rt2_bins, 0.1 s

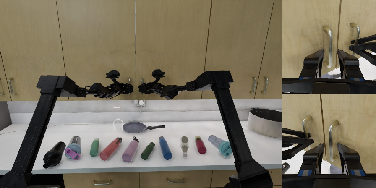R 665 -59 425, 86 50 -2, 50 -86 -1, 30. L 667 17 426, 83 -56 0, -56 -83 1, 31. Camera -286 13 627, 96 -7 -25, -7 -100 0

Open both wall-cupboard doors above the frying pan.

0 128 128 128 128 128 128 160 128 128 128 128 127 128 159
